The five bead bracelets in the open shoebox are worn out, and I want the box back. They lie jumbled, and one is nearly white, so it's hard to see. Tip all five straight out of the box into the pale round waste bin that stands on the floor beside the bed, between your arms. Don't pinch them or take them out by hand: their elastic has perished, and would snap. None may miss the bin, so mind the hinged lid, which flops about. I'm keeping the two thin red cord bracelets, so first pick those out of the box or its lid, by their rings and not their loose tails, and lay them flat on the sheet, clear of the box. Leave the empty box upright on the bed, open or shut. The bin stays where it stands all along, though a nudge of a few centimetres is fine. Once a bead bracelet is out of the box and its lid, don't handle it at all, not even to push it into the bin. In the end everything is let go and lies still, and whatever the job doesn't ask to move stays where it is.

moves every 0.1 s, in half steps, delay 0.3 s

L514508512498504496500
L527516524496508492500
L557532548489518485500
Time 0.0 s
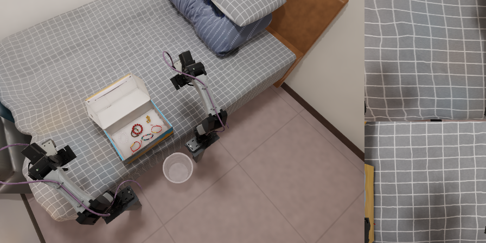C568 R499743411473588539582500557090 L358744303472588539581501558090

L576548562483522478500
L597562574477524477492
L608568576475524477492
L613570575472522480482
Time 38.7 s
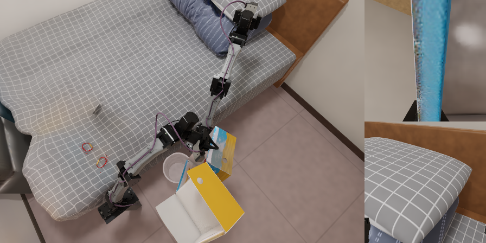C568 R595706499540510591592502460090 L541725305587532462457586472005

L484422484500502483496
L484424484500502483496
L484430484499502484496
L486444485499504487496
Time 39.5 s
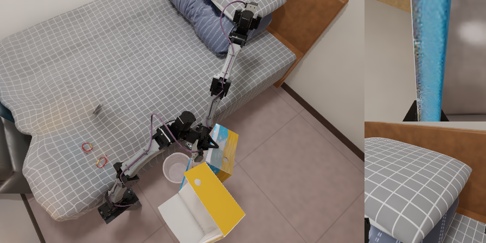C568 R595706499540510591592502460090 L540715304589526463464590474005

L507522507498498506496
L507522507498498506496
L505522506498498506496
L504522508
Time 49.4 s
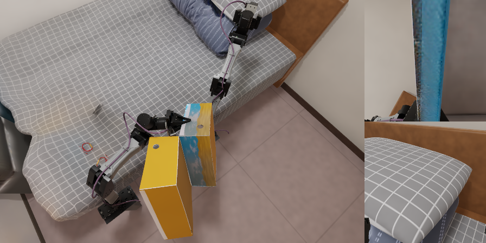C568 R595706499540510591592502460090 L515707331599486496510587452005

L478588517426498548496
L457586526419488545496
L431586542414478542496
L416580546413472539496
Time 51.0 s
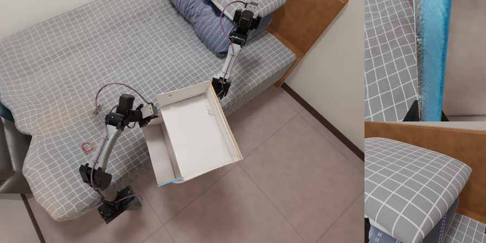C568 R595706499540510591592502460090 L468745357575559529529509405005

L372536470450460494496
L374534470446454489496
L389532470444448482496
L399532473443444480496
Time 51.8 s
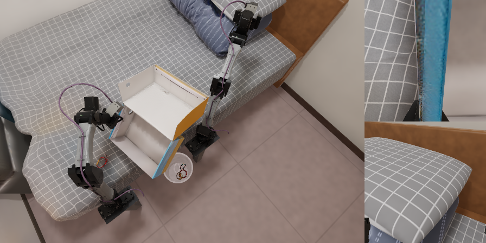C568 R595706499540510591592502460090 L419757358547580536576484437005

L458536470444436485496
L463536469445434488496
L469540468447434492496
L472542468448432497496
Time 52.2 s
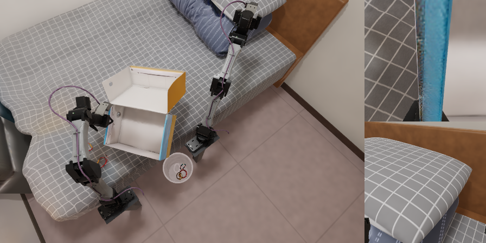C568 R595706499540510591592502460090 L404763357535589530592473473005

L477544467452432503496
L480546466454430506496
L491550464461436509496
L499556460466442510496
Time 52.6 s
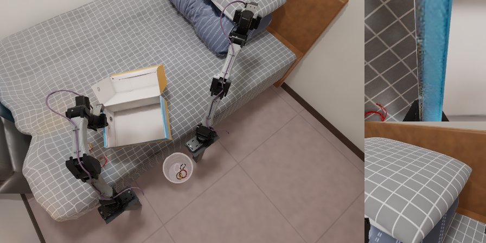C568 R595706499540510591592502460090 L396769354521596519596477512005

L521576449471456506496
L536588439480468503496
L546580439491480499496
L540570443498486499496
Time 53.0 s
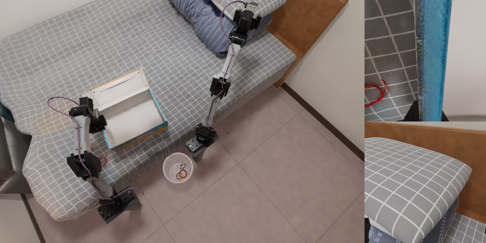C568 R595706499540510591592502460090 L390778349505600505588493547005

L533552460502490497496
L526542470502492497496
L519526479502494497496
L515524479
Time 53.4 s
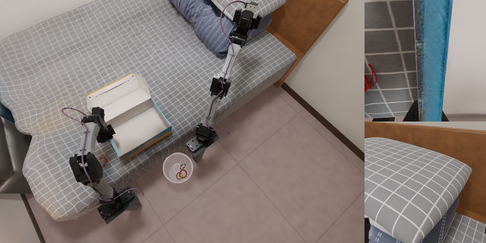C568 R595706499540510591592502460090 L397792339502600499584499554005

L512518484
L510516485494500498496
L509512487494500498532
L508514489494500498532
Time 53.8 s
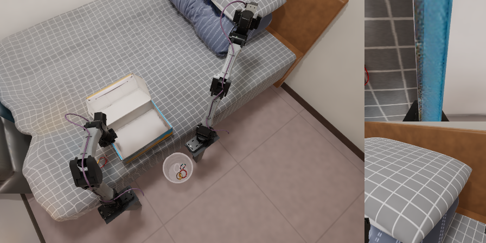C568 R595706499540510591592502460090 L399795336503600502582497557005

L510512485492502497522
L512512476489504495500
L511512474487504494500
L509508477489504495500
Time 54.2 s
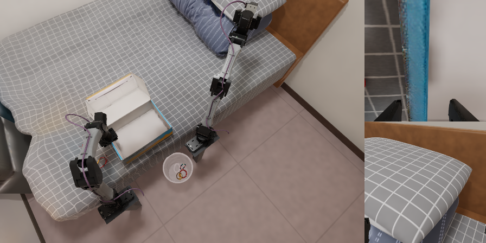C568 R595706499540510591592502460090 L398796338501600505581496558035

L509506484492504494500
L507504490493502495500
L505504493
L502504497
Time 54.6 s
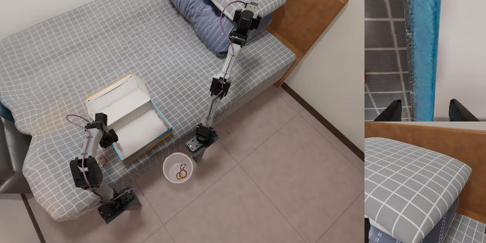C568 R595706499540510591592502460090 L399797336502600502581497558036

L502504501
L500504503
hold
hold
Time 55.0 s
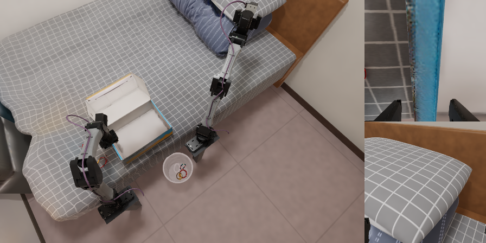C568 R595706499540510591592502460090 L400797335503600500582497558036

L498498503
L499498504
L498498503
L498498503
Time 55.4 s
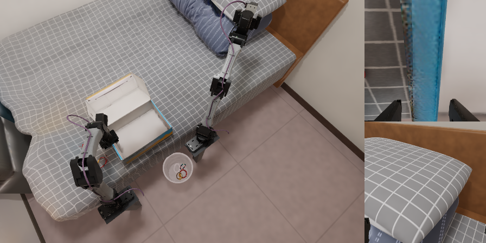C568 R595706499540510591592502460090 L400798335504600499582498558036

L498498503
L498480503502500501505
L498460503502500501505
L498426503502500501514
L497402498500500500511
L497394490498500499514
L498398482496500499509
L501424474493500500508
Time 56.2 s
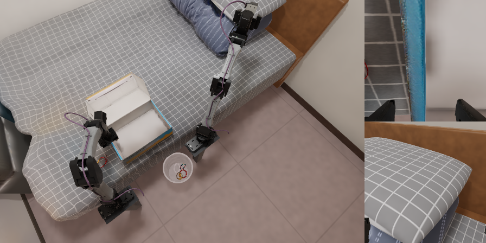C568 R595706499540510591592502460090 L399791337503600501582497557048

L500446473491500499500
L500472473491500499500
L499486480493500500500
L498496486
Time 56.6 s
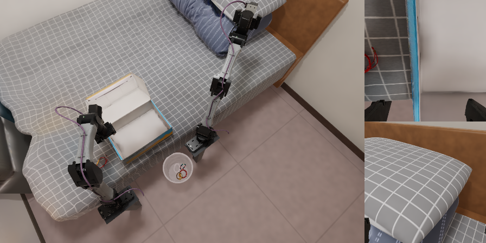C568 R595706499540510591592502460090 L399776339503600504582495557061

L499496492
L498496496
L498496496
L497496498
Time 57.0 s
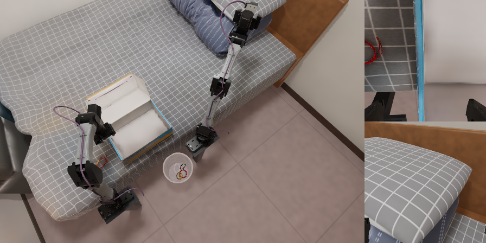C568 R595706499540510591592502460090 L399774336504600500582497557062

L498498499
hold
hold
hold
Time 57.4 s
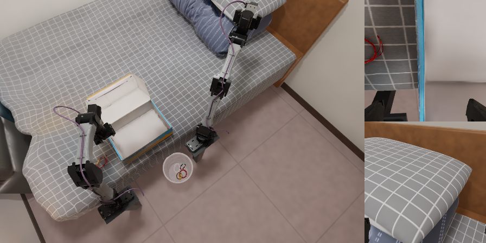C568 R595706499540510591592502460090 L399774336504600500582497557062

hold
hold
hold
hold
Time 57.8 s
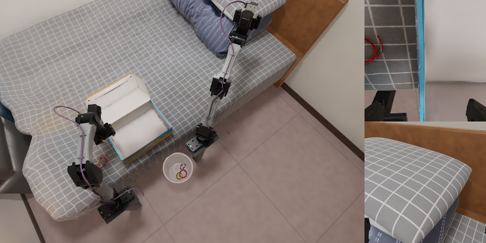C568 R595706499540510591592502460090 L399774336504600500582497557062

hold
hold
hold
hold
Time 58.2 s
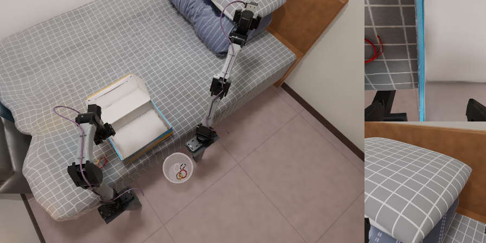C568 R595706499540510591592502460090 L399774336504600500582497557062

hold
hold
hold
hold
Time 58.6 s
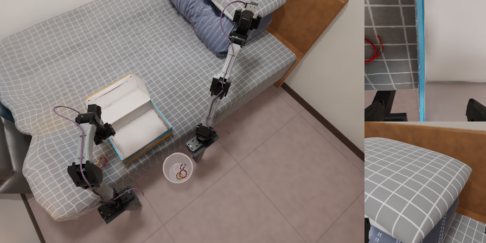C568 R595706499540510591592502460090 L399774336504600500582497557062

done
